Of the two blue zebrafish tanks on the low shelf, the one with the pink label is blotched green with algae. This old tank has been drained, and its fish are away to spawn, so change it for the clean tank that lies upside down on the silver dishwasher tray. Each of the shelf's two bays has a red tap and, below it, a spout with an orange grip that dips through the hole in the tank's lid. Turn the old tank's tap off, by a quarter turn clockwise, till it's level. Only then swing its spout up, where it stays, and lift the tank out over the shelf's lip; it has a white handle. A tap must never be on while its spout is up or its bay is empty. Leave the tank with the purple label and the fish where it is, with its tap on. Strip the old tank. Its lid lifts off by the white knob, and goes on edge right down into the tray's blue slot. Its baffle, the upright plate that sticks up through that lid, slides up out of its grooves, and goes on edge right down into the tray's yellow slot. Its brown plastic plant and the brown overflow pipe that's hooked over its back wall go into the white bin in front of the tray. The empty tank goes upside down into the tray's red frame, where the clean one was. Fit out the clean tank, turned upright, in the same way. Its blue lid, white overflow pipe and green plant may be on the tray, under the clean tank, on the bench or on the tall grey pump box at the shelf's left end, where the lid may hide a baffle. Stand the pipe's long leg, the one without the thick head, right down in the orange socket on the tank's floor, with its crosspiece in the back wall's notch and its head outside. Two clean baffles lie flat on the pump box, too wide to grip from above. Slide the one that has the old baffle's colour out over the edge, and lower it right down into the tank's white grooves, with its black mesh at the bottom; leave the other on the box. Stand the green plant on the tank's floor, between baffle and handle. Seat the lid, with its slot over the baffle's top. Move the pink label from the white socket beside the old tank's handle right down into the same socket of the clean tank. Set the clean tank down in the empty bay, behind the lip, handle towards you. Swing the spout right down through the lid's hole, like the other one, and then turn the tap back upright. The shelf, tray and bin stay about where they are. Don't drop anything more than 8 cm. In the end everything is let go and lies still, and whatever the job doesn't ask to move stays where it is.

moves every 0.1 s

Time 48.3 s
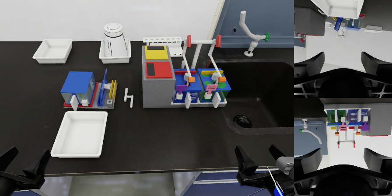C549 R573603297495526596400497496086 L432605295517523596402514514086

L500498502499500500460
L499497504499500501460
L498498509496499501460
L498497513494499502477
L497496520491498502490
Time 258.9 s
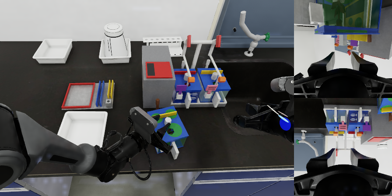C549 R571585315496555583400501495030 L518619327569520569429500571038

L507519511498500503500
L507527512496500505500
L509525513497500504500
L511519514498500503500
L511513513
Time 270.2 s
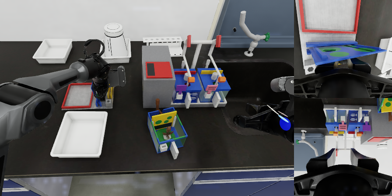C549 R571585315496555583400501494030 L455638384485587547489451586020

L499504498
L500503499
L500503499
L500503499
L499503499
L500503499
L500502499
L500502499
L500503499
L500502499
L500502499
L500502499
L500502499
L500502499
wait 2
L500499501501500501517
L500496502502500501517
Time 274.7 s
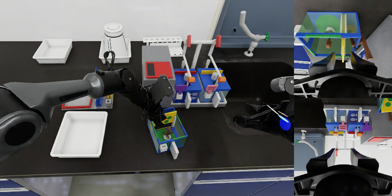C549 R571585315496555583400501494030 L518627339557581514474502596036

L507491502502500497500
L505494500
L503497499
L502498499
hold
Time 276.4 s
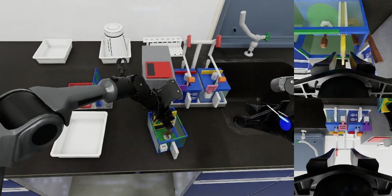C549 R571585315496555583400501494030 L526632341560579516474500597031

L497503499
L497503500
L497503500
L497503499
L498503499
L498502500
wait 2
L499501500500500500470
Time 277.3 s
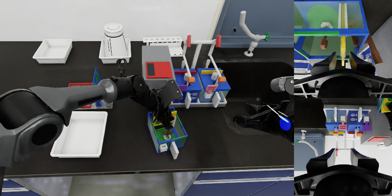C549 R571585315496555583400501494030 L526632341559579516474500597023

L499501500500500500470
L500500500500500500484
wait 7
L501490500
L502480500500500499496
L503472499
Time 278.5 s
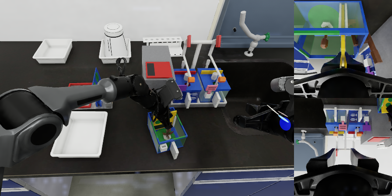C549 R571585315496555583400501494030 L526631341559579515474501596005

L504466499
L503465499
L503467498
L503467498
L503468498501501499496
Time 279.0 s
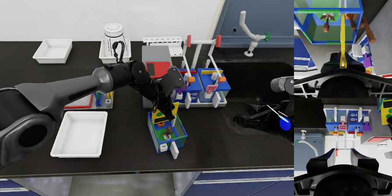C549 R571585315496555583400501494030 L526619341560579515474501596005

L502468497
L502468497
L502470497
L502473497
L501485498
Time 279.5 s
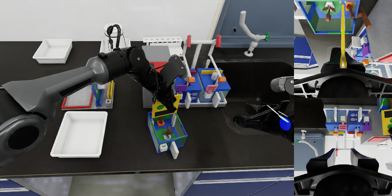C549 R571585315496555583400501494030 L526609341560579515474501597005

L500495500500500501496
hold
L501498500
L502498501
L503498501
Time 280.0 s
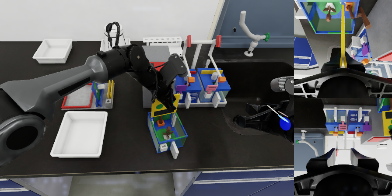C549 R571585315496555583400501494030 L525609341559579515474501597005

L503498501
L503499501
L502500500
L502501499
L502500499
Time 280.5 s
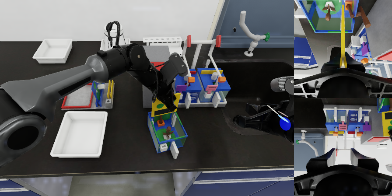C549 R571585315496555583400501494030 L525608341559579516474501597005

hold
hold
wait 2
L491499502498497501496
L483499503495494502496
L466497510491486503496
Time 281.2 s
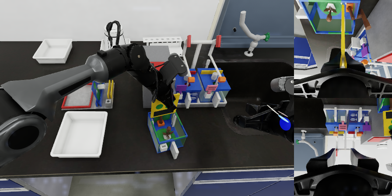C549 R571585315496555583400501494030 L524609341558580515471503596005

L451494517489479503496
L437492525489471504496
L428494529489466505496
L425499539492462507496
L426503545495461508496
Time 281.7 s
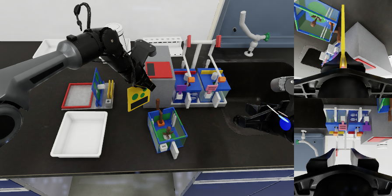C549 R571585315496555583400501494030 L499605354543586526433511574005

L430505556501461507496
L434503564506461505496
L437507569509461505496
L438508572512462505496
L440510570514464504496
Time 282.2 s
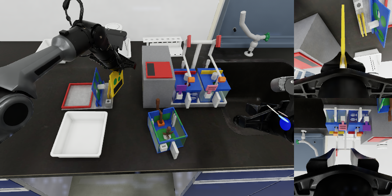C549 R571585315496555583400501494030 L478608376520587546406503533005

L441511568516466503496
L450513558515473503496
L458513548514479503496
L472514529510488504496
L483513516506495504496
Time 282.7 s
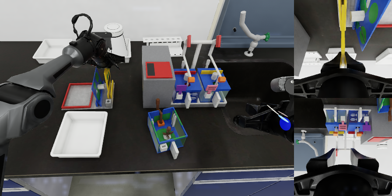C549 R571585315496555583400501494030 L462620396498580559400500496005

L493503508505499503496
L498496504504501502496
L497493504504502503496
L496491504504502503496
L496491504504502503496
L496491504504502504496
L495491504504502504496
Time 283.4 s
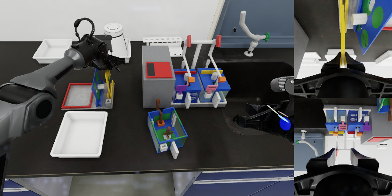C549 R571585315496555583400501494030 L462622396498580560400502494005

L495490504504502504496
L495491504504502503496
L496491503503501503496
L497493502
L498496501
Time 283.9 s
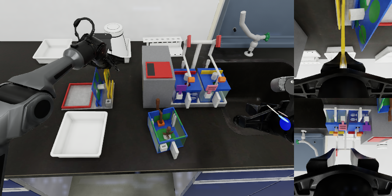C549 R571585315496555583400501494030 L461620397496578562400499496005

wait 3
L501503501500500499496
L502506501
L503512500499500498496
L503518499498499497496
L502521498497499497496
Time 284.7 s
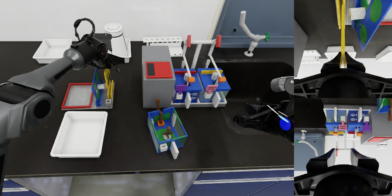C549 R571585315496555583400501494030 L461621397497578563400499496005

L501522498497499498496
L500519499497499498496
L499517499498498499496
L499510499
L499504498499499499496
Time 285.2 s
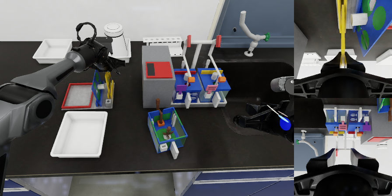C549 R571585315496555583400501494030 L461624397497579562400500496005

L500504498
L499505499
L500504499
L500504499
L500504499
L500504499
L499504499
L500504499
L500503499
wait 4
L500503501
L500505502
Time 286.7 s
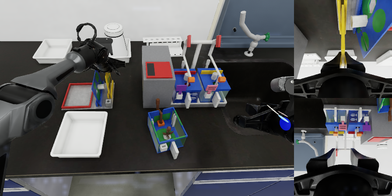C549 R571585315496555583400501494030 L462625397498579561400500496005

L500508501
L499511501
L499511501
L498511501
L498511501
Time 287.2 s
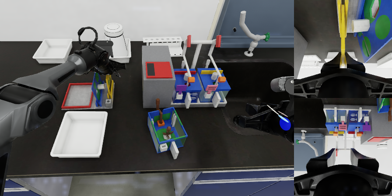C549 R571585315496555583400501494030 L462628397498579561400501496005

L498511500
L498511501
L498511501
L497510501
L497509501
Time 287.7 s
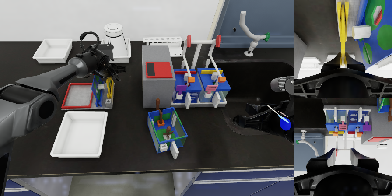C549 R571585315496555583400501494030 L462632397498579561400501496005

L498502501
L499499499
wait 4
L499500499499499501517
L499501499499499501517
L499502499499500500512
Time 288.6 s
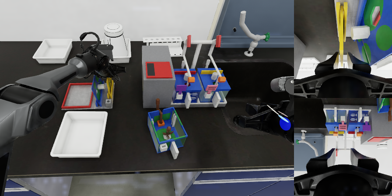C549 R571585315496555583400501494030 L461632396497579561400500495020

hold
L502496494
L503490488499500501500
L506482482500502500500
L510474479502503500500
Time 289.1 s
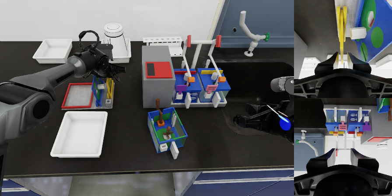C549 R571585315496555583400501494030 L462628392497580560400500496021

L522477470503510498500
L533482465505516496500
L548493457508523493500
L558502452510527490500
L564509449512528488500
